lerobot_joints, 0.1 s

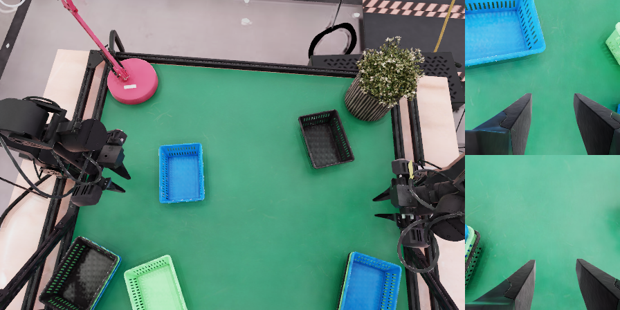R joints 49 39 38 -66 23 41, -67 -311 134, -2 53 -85, 100 5 1, 30. L joints -6 41 35 -53 12 -7, -58 274 136, -26 -50 -83, -97 10 24, 31. Camera -235 12 878, 34 2 -94, 8 -100 1
{"right_j1.pos": 48.7, "right_j2.pos": 39.1, "right_j3.pos": 38.2, "right_j4.pos": -66.0, "right_j5.pos": 22.5, "right_j6.pos": 41.1, "right_grip.pos": 39, "left_j1.pos": -5.5, "left_j2.pos": 40.9, "left_j3.pos": 34.9, "left_j4.pos": -52.6, "left_j5.pos": 11.6, "left_j6.pos": -7.2, "left_grip.pos": 39}

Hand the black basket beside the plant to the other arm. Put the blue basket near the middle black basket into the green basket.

{"right_j1.pos": 34.9, "right_j2.pos": 35.3, "right_j3.pos": 36.7, "right_j4.pos": -64.5, "right_j5.pos": 17.3, "right_j6.pos": 24.4, "right_grip.pos": 39, "left_j1.pos": 6.9, "left_j2.pos": 44.2, "left_j3.pos": 35.5, "left_j4.pos": -52.3, "left_j5.pos": 16.5, "left_j6.pos": 1.5, "left_grip.pos": 40}
